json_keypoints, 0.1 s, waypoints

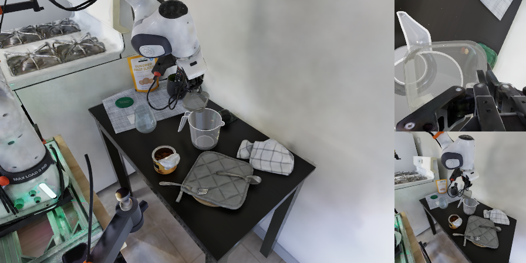R 576 -64 211, 38 18 -91, 81 40 43, 2. Camera 86 -670 691, 47 59 -66, 78 -63 -1
{"arm": {"points": [530.1, -86.2, 320.0, 567.2, -68.8, 206.7, 585.1, -59.8, 216.1]}}

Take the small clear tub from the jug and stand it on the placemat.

{"arm": {"points": [526.4, -52.5, 318.6, 561.6, -32.9, 205.2, 576.8, -22.9, 213.4]}}
